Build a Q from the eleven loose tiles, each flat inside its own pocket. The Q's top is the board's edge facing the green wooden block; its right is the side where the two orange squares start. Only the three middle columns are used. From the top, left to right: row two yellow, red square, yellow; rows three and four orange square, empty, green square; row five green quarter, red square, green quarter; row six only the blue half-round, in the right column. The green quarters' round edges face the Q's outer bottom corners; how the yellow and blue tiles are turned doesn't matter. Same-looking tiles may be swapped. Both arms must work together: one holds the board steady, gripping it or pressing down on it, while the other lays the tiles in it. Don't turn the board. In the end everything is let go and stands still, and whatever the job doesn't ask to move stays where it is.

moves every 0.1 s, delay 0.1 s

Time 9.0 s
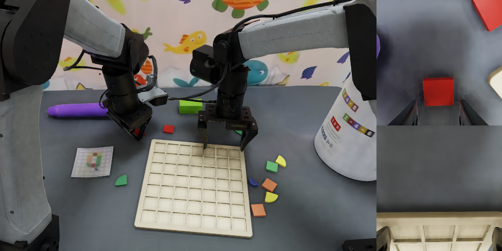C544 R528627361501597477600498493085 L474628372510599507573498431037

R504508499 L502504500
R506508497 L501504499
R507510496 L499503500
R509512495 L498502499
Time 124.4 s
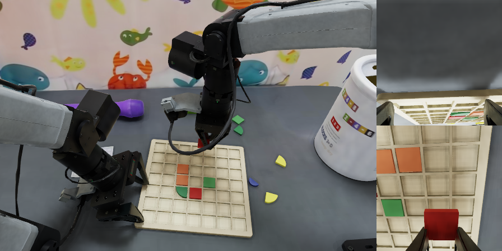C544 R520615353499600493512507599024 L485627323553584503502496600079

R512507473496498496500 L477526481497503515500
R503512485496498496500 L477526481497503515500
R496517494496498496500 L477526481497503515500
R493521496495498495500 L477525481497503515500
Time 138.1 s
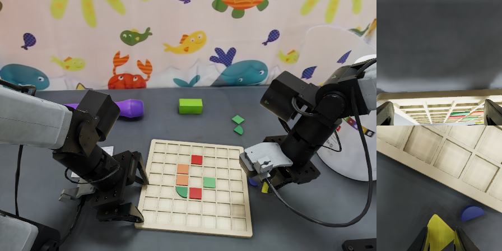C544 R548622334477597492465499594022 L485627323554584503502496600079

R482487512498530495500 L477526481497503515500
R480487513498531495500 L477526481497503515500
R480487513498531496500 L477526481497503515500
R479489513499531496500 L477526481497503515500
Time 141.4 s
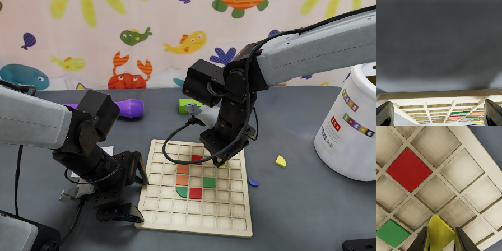C544 R526624348498600504575499566022 L485627323554584503502496600079

L476526481497503516500
L477526481497503516500
R497504503 L477526481497503516500
R494506506 L476526481497503516500
R494508506 L476526481497503515500
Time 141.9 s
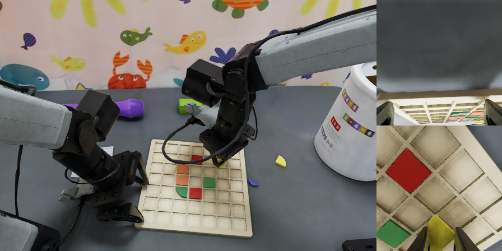C544 R526624349499600503575498566022 L485627323554584503502496600079

R495506505 L477526481497503516500
R495504506 L477526481497503516500
R494503508 L477526481497503516500
R494503508 L476526481497503516500
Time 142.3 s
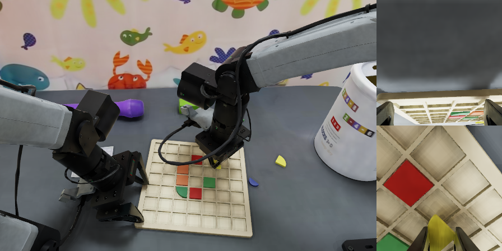C544 R524626350500600503575498566022 L485627323554584503502496600079

R495503508 L477526481497503516500
R496502508 L477526481497503516500
R497501507 L476526481497503516500
R498500505 L476526481497503516500
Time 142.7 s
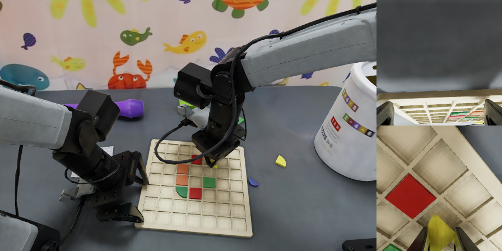C544 R523627351500600503575498566022 L485627323554584503502496600079

R499500504 L477526481497503516500
R500500504 L477526481497503516500
R500501504 L476526481497503516500
R500501504 L476526481497503516500
R500500503 L477526481497503516500
L477526481497503516500
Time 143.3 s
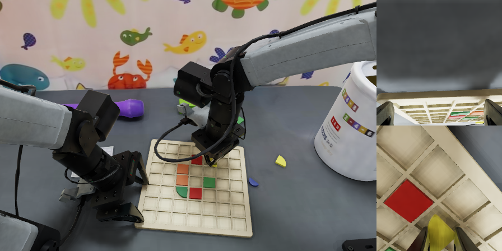C544 R523627352499600503575498566022 L485627323554584503502496600079

L476526481497503516500
L476526481497503516500
L477526481497503516500
R498500502 L477526481497503516500
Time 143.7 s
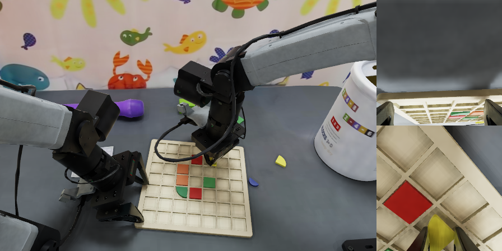C544 R523627352499600503575498566022 L485627323554584503502496600079

R497500505 L476526481497503516500
R496500505 L477526481497503516500
R497500504 L477526481497503516500
R498500503 L477526481497503516500
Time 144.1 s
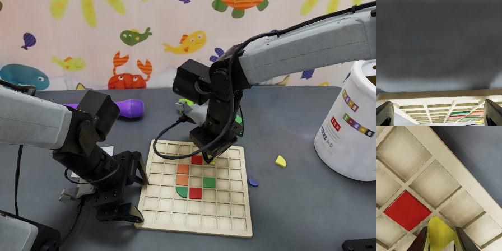C544 R522627354499600504575499566022 L485627323554584503502496600079

R498500503 L476526481497503516500
R498500503 L476526481497503516500
R498500502 L477526481497503516500
R498500502 L477526481497503516500
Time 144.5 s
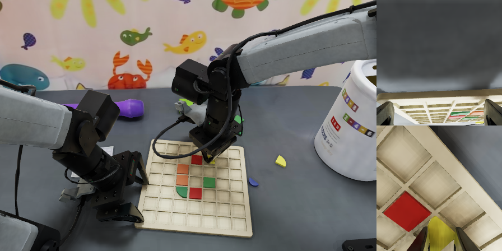C544 R521627354499600503574498567022 L485627323554584503502496600079

R498500502 L477526481497503516500
R498500502 L476526481497503516500
R499500502 L476526481497503516500
L477526481497503516500
L476526481497503516500
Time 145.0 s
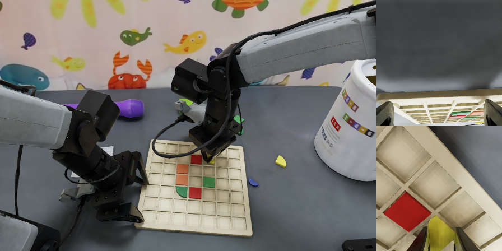C544 R521627354499600503574499567022 L485627323554584503502496600079

L476526481497503516500
R500500501500500500514 L476526481497503516500
R500500501500500501511 L476526481497503516500
R501500499500500500505 L477526481497503516500
R502500496 L477526481497503516500
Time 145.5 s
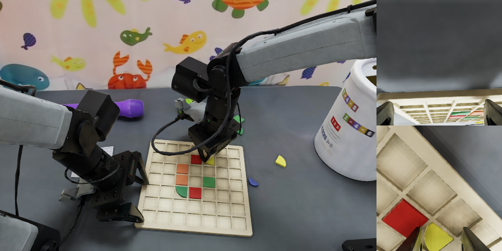C544 R521627356498600504575499566034 L485627323554584503502496600079

R502500495 L476526481497503516500
R502500495 L476526481497503516500
R500485497501499501500 L477526481497503516500
R498471499502499503500 L477526481497503516500
R509465494503499504494 L476526481497503516500
R517460491505499507494 L476526481497503516500
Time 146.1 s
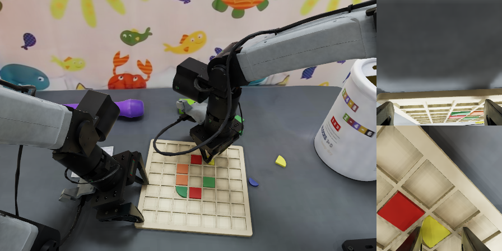C544 R522625354499600503575499566031 L485627323554584503502496600079

R521465489504498506500 L477526481497503516500
R528478485503498503492 L477526481497503516500
R534489483501498501492 L476526481497503516500
R541491480 L476526481497503516500
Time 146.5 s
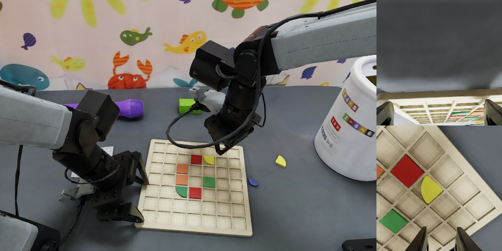C544 R528617350495600506574500567022 L485627323554584503502496600079

R529490488 L476526481497503516500
R527495487503499502500 L477526481497503516500
R530502484502498502500 L477526481497503516500
R535505482 L476526481497503516500
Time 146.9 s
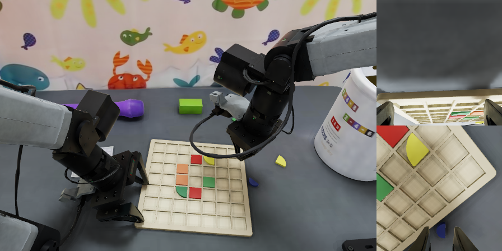C544 R540616345494600506573500568021 L485627323554584503502496600079

R524502489 L476526481497503516500
R513507492 L476526481497503516500
R507513493 L476526481497503516500
R508516492501499500500 L476526481497503516500
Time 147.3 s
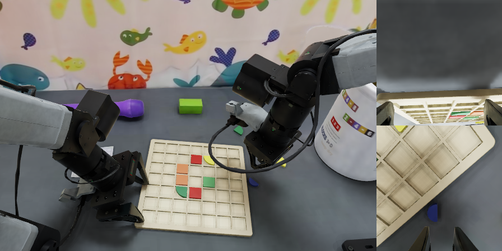C544 R545617342493599507573500569021 L485627323554584503502496600079

R507514492 L477526481497503516500
R506509493 L476526481497503516500
R504507494 L476526481497503516500
R502508494 L477526481497503516500
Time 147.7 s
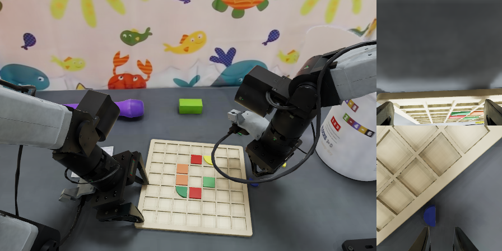C544 R546621341493599508573500569021 L485627323554584503502496600079

R502510493 L477526481497503516500
R503511492 L476526481497503516500
R503512492 L476526481497503516500
R504512492 L476526481497503516500
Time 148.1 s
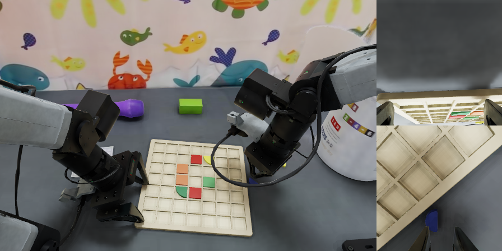C544 R545623341491599509572500569021 L485627323554584503502496600079

R505510492 L477526481497503516500
R505508493 L476526481497503516500
R504507494 L476526481497503516500
R504506494 L477526481497503516500
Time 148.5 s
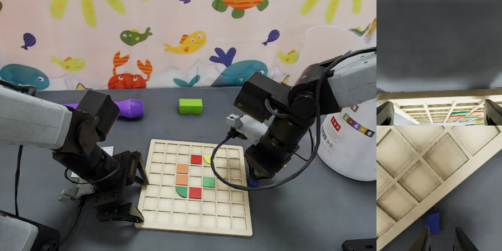C544 R545624341491599509572500569021 L485627323554584503502496600079

R504506494 L476526481497503516500
R504505495 L476526481497503516500
R502503497 L477526481497503516500
R501501499 L477526481497503516500
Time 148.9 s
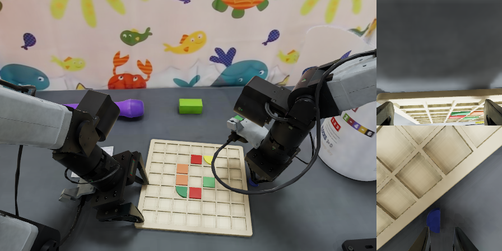C544 R546625340493599508572499569021 L485627323554584503502496600079

L476526481497503516500
L476526481497503516500
R499503498 L476526481497503516500
R499506497 L477526481497503516500
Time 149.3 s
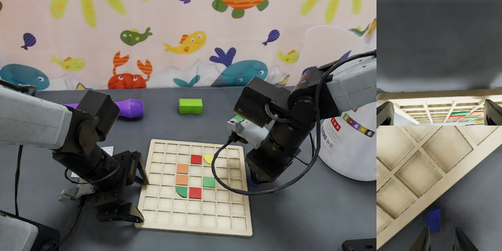C544 R546626340493599509572499569021 L485627323554584503502496600079

R499508496 L477526481497503516500
R500507497 L476526481497503516500
R500507498 L476526481497503516500
R500506498 L476526481497503516500
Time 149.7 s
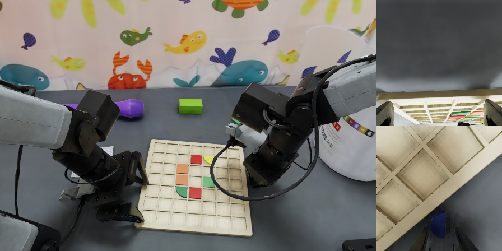C544 R546628339493599508572499569021 L485627323554584503502496600079

R500505498 L477526481497503516500
R500502499 L477526481497503516500
L476526481497503516500
L476526481497503516500
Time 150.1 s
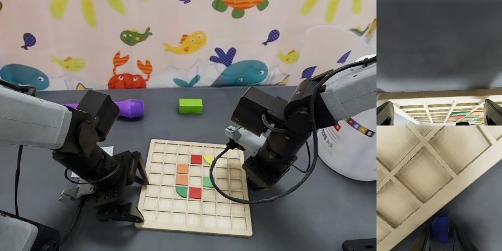C544 R546629338493599508572499569021 L485627323554584503502496600079

L476526481497503516500
L477526481497503516500
L477526481497503516500
L476525481497503516500
L476526481497503516500
L477526481497503516500
R500500500500501500487 L477526481497503516500
R500500500500501500487 L476526481497503516500
R500500500500501500495 L476526481497503516500
L476526481497503516500
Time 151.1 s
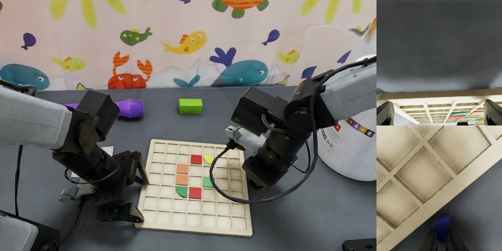C544 R546629338493599508573499569011 L485627323554584503502496600079

L477526481497503516500
L477526481497503516500
R494485504502500504500 L476526481497503516500
R488469507504500507500 L476526481497503516500
R477463500504500506500 L476526481497503516500
R463459496504500506500 L476526481497503516500
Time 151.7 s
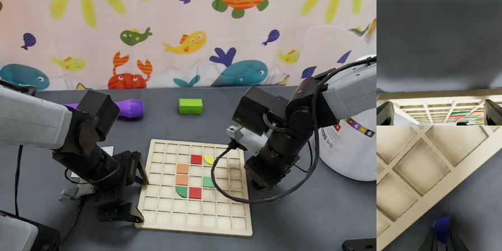C544 R545626337494599508573499569011 L485627323554584503502496600079

R466469496503501506500 L476526481497503516500
R468476493502503504500 L477526481497503516500
R468481487500504501500 L476526481497503516500
R464482484500503501500 L476526481497503516500
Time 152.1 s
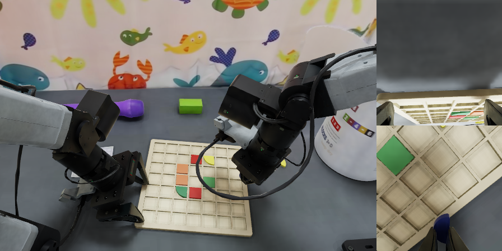C544 R537619334492599510572499569011 L485627323554584503502496600079

R463486484500504502500 L477526481497503516500
R467491485500504501500 L476526481497503516500
R470494486500504501500 L476526481497503516500
R477499490500504501500 L476526481497503516500
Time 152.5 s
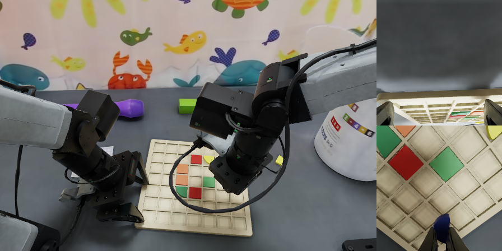C544 R526618326494599509572499569011 L485627323554584503502496600079

R482502494500504501500 L477526481497503516500
R486503496501503501500 L477526481497503516500
R487502497 L476526481497503516500
R487498500501501503500 L476526481497503516500
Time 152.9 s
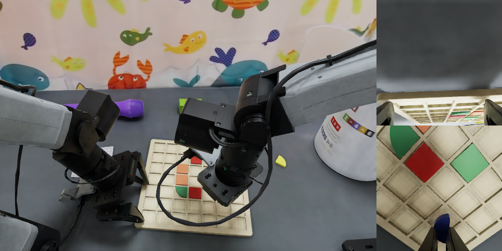C544 R523621323496600508574497567011 L485627323554584503502496600079

R489498501501501503500 L476526481497503516500
R490500501501501503500 L476526481497503516500
R490501501501501503500 L477526481497503516500
R493503500 L476526481497503516500
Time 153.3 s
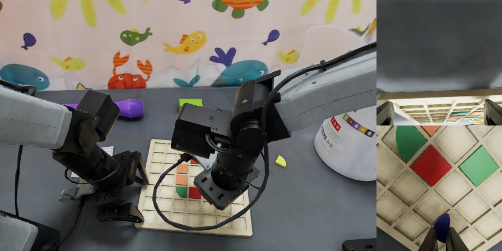C544 R522622323495599509575498566011 L485627323554584503502496600079

R495504500 L476526481497503516500
R497502500 L476526481497503516500
R499502500 L477526481497503516500
L477526481497503516500
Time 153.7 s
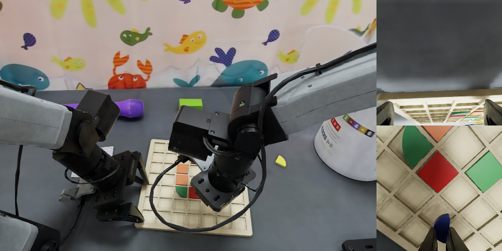C544 R521623323494599509575499566011 L485627323554584503502496600079

L476526481497503516500
L476526481497503516500
L476526481497503516500
L476526481497503516500
L476526481497503516500
R500504498 L476526481497503516500
R499507497 L476526481497503516500
R500509496500499499500 L476526481497503516500
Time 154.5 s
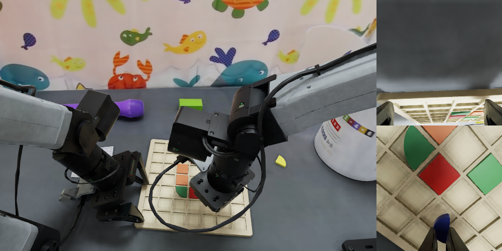C544 R520623323493599509575499566011 L485627323554584503502496600079

R501507497 L476526481497503516500
R501506498 L476526481497503516500
R500506498 L476526481497503516500
R500505499 L477526481497503516500
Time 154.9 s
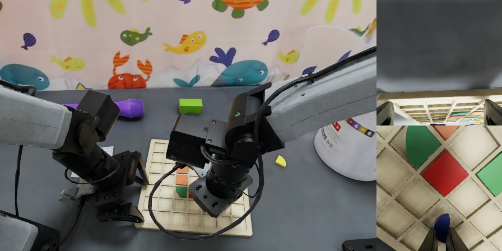C544 R520626322494599509574498567011 L485627323554584503502496600079

R501505499 L477526481497503516500
R501504499 L476526481497503516500
R501503499 L476526481497503516500
R501502499 L476526481497503516500
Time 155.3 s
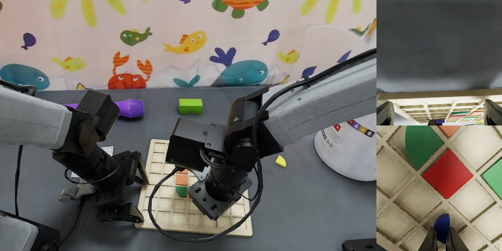C544 R520627321494599509574498567011 L485627323554584503502496600079

L476526481497503516500
L476526481497503516500
L477525481497503516500
L476526481497503516500
L476526481497503516500
L476526481497503516500
R500500500500500500511 L476526481497503516500
R500500500500500500511 L476526481497503516500
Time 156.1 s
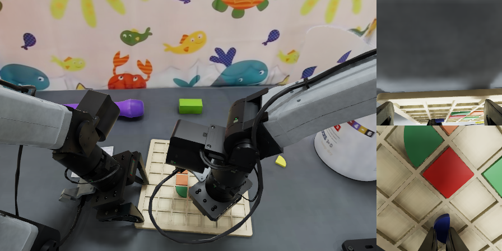C544 R520628321494599509574498567014 L485627323554584503502496600079

R500500500500500500507 L476526481497503516500
L476526481497503516500
L476526481497503516500
L476526481497503516500
R494483501500500504505 L477526481497503516500
R487466503501500508505 L476526481497503516500
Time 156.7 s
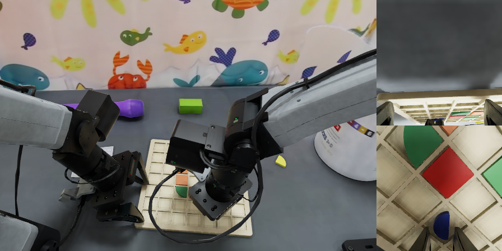C544 R520628321494599509574498567023 L485627323554584503502496600079

R498460511501504507506 L476526481497503516500
R506455519501509508500 L476526481497503516500
R507460521501510508500 L476526481497503516500
R515468526500512506500 L476526481497503516500
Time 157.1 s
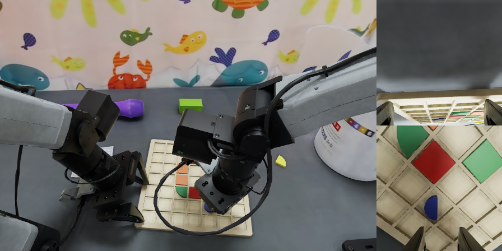C544 R523620324493599510578499563028 L485627323554584503502496600079

R524475526500512504500 L476526481497503516500
R531478528500512503500 L476526481497503516500
R524482520500509503500 L476526481497503516500
R525485519499508502506 L476526481497503516500
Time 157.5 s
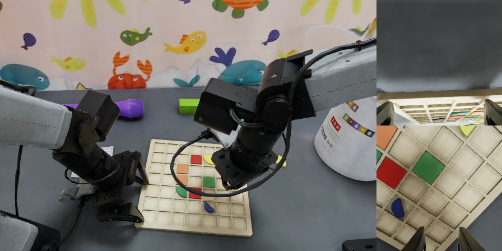C544 R531615332493599511585500553028 L485627323554584503502496600079

R530487520499508502506 L477526481497503516500
R536487525499509501500 L476526481497503516500
R526487518499505502500 L476526481497503516500
R525490517499504502500 L476526481497503516500
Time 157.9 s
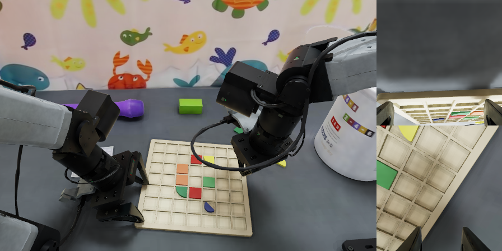C544 R540614338496599511590499543034 L485627323554584503502496600079

R529493518499505502500 L476526481497503516500
R536493522499508502500 L476526481497503516500
R525492516500505502500 L476526481497503516500
R524497515500505502500 L476526481497503516500
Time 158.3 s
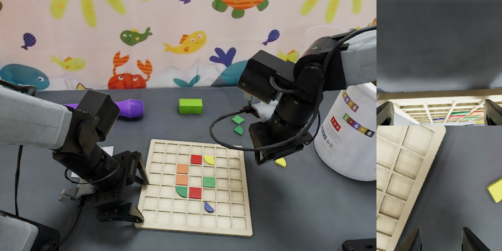C544 R549614344498599511594498535034 L485627323554584503502496600079

R526502516500507502500 L476526481497503516500
R529505519500509502500 L476526481497503516500
R519500515501506503500 L476526481497503516500
R511503510501504503500 L476526481497503516500
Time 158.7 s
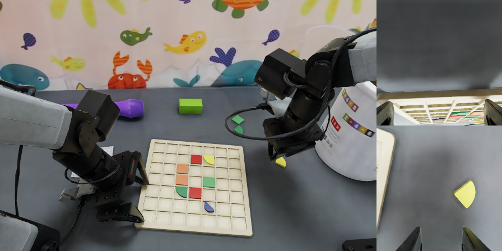C544 R558617349500599510597497525034 L485627323554584503502496600079

R507506508501503503500 L476526481497503516500
R508509506500503502500 L476526481497503516500
R507509505500503501500 L476526481497503516500
R506507503 L476526481497503516500
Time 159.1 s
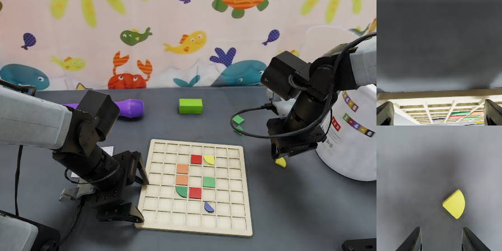C544 R560621352499599512598498520034 L485627323554584503502496600079

R505506503 L476526481497503516500
R505506504 L476526481497503516500
R505507503 L476526481497503516500
R505507503 L476526481497503516500
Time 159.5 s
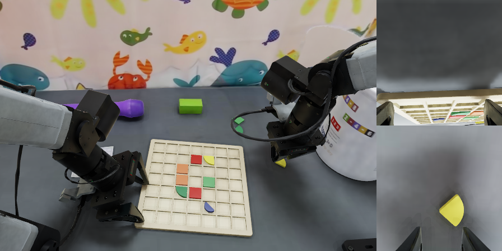C544 R561623352499599512598498519034 L485627323554584503502496600079

R504507503 L476526481497503516500
R504505503 L476526481497503516500
R504503502 L476526481497503516500
R503500502 L476526481497503516500
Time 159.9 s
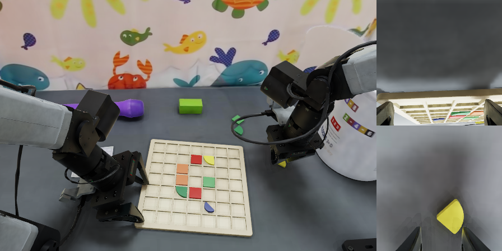C544 R561626352500599512598498519034 L485627323554584503502496600079

R502499503 L476526481497503516500
R502499503 L476526481497503516500
R502499503 L476526481497503516500
R501499502 L476526481497503516500
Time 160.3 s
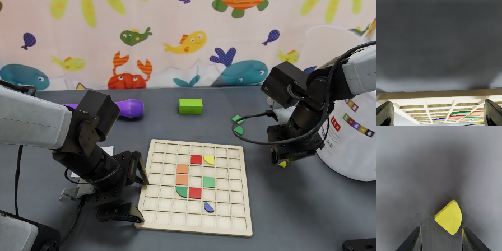C544 R562626353500599512598498519034 L485627323554584503502496600079

L476526481497503516500
L476526481497503516500
L476526481497503516500
L476526481497503516500
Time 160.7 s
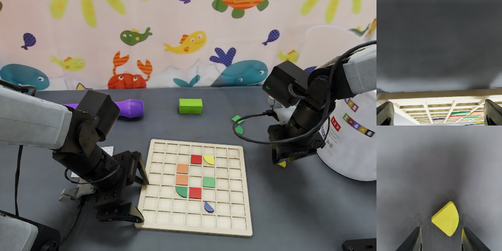C544 R562626353500599511598498519034 L485627323554584503502496600079

R500502501 L476526481497503516500
R501504502 L476526481497503516500
R503507502 L476526481497503516500
R504508500 L476526481497503516500
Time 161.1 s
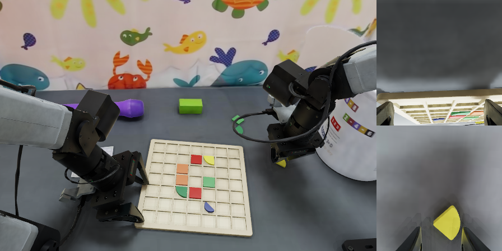C544 R562626354498599512598499519034 L485627323554584503502496600079

R503509499 L476526481497503516500
R503508499 L476526481497503516500
R503507498 L476526481497503516500
R503505498 L476526481497503516500
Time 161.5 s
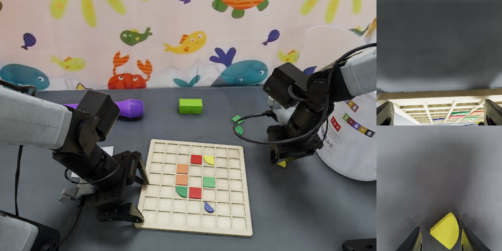C544 R563628354498599512598499519034 L485627323554584503502496600079

R502503498 L476526481497503516500
R501503498 L476526481497503516500
R501502498 L476526481497503516500
R501502498 L476526481497503516500
R501502498 L476526481497503516500
R501502499 L476526481497503516500
L476526481497503516500
L476526481497503516500
